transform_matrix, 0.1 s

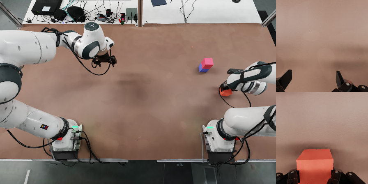R 286 -639 37, 0 0 -100, -12 -99 0, 55. L 422 253 165, -1 0 -100, 2 -100 0, 90. Camera -110 24 1019, 36 1 -93, 0 -100 0
right matrix: 0.993 -0.115 0.000 0.286 -0.115 -0.993 0.000 -0.639 0.000 0.000 -1.000 0.037; gripper: 0.055
left matrix: 1.000 0.017 -0.008 0.422 0.017 -1.000 -0.004 0.253 -0.008 0.004 -1.000 0.165; gripper: 0.090

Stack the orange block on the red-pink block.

right matrix: 0.993 -0.115 0.002 0.287 -0.115 -0.993 -0.001 -0.638 0.002 0.001 -1.000 0.081; gripper: 0.014
left matrix: 1.000 0.017 -0.007 0.422 0.017 -1.000 -0.003 0.252 -0.008 0.003 -1.000 0.165
